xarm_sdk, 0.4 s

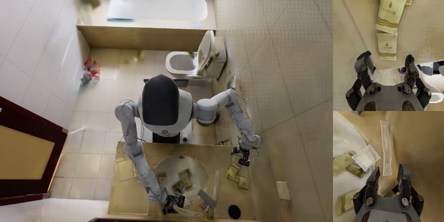R 571 97 63, 42 62 -66, 91 -24 35, 51. L 195 577 63, 33 1 -94, -28 -95 -11, 86. Camera 387 19 1372, -39 -1 -92, -3 100 0
right.set_servo_cartesian([571.0, 97.3, 62.7, 152.2, -41.4, 94.3])
right.set_gripper_position(358)
left.set_servo_cartesian([195.3, 576.5, 63.5, -173.5, -18.1, -18.5])
left.set_gripper_position(609)

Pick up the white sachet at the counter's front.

right.set_servo_cartesian([573.9, 105.6, 58.5, 152.0, -41.3, 94.4])
right.set_gripper_position(355)
left.set_servo_cartesian([197.9, 577.3, 57.0, -175.3, -15.3, -17.5])
left.set_gripper_position(608)
